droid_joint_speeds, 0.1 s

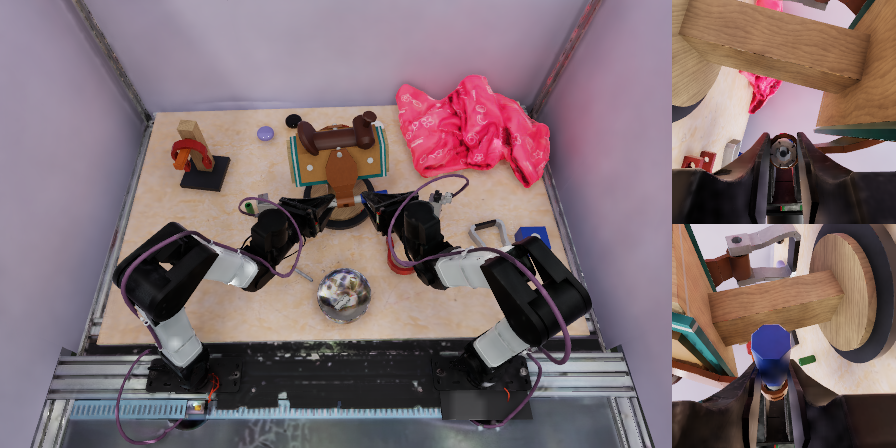R joints 31 88 27 47 8 93, 362 -80 132, 89 36 -27, -26 -7 -96, 22. L joints -38 101 32 59 -9 -102, 360 15 126, 86 -47 -19, 25 8 96, 19. Camera -161 -26 951, 49 2 -87, 0 -100 -3

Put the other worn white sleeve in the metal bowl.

[0.01, 0.00, -0.01, 0.02, 0.00, 0.01, 0.91, 0.00, 0.00, 0.00, 0.00, 0.00, 0.00, 0.91]
